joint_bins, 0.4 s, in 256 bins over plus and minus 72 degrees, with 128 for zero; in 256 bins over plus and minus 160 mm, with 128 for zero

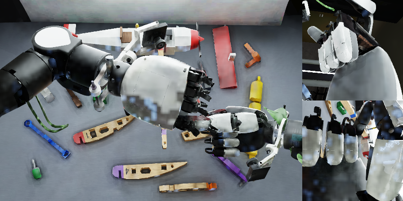R joints -54 -71 84 -48 40 112, 403 -46 168, 27 77 58, -30 -50 81, 5, tips 39 86 66, 40 57 71, 25 72 4, 40 72 -9, 54 69 -26. L joints 14 -77 88 81 -85 19, 381 -18 247, -36 -40 -84, -48 -69 54, 30, tips 30 -95 69, 31 -43 70, 17 -69 6, 31 -69 -8, 46 -70 -20. Camera 169 52 745, 44 0 -90, 0 -100 0

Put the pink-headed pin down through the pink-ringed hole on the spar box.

115 119 127 138 156 157 0 128 128 128 128 128 128 128 128 128 128 128 128 128 128 128 128 128 128 128 128 128 70 128 129 128 128 128 128 128 128 128 128 128 128 128 128 128
